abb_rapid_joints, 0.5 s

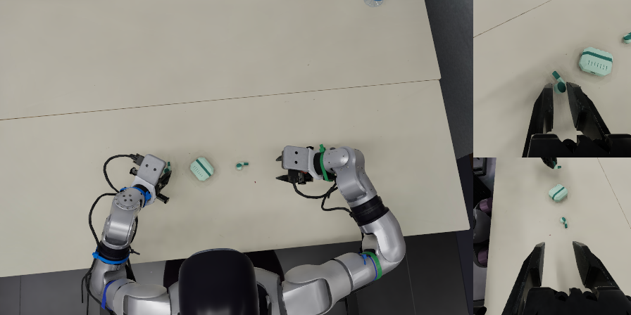R joints -30 -69 15 -11 31 30 73, 261 -146 109, 9 70 -71, 99 -15 -2, 35. L joints -23 37 -2 -32 -28 81 -23, 298 127 42, 55 -42 -72, -59 -81 2, 16. Camera 91 -23 1089, 21 -3 -98, -11 -99 0
T_ROB_R: MoveAbsJ [-30.2,-69.4,14.8,-11.4,31.1,29.8,72.6], vmax, fine, tool0;
T_ROB_R: g_MoveTo 35.1;
T_ROB_L: MoveAbsJ [-22.6,36.9,-2.4,-32.3,-28.5,80.6,-23.1], vmax, fine, tool0;
T_ROB_L: g_MoveTo 16.4;

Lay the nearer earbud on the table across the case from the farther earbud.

T_ROB_R: g_MoveTo 36.0;
T_ROB_L: MoveAbsJ [-18.2,35.9,-0.7,-28.3,-25.8,75.4,-21.2], vmax, fine, tool0;
T_ROB_L: g_MoveTo 0.0;
